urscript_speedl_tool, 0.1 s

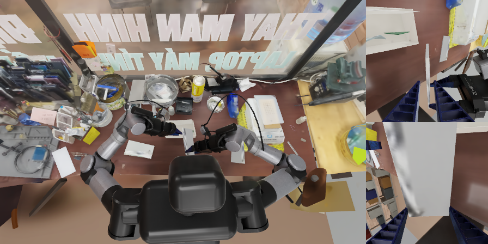R 44 1101 189, -69 72 -4, 72 70 5, 67. L -21 1059 281, 70 71 4, 71 -71 4, 25. Camera 1262, 0 95 31, 100 0 0

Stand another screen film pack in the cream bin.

speedl(in_tool([0.002, 0.000, -0.005, 0.00, 0.00, 0.00]), a=5) # right
rq_move(189) # right
speedl(in_tool([-0.003, 0.000, 0.001, 0.00, 0.00, 0.00]), a=5) # left
rq_move(196) # left
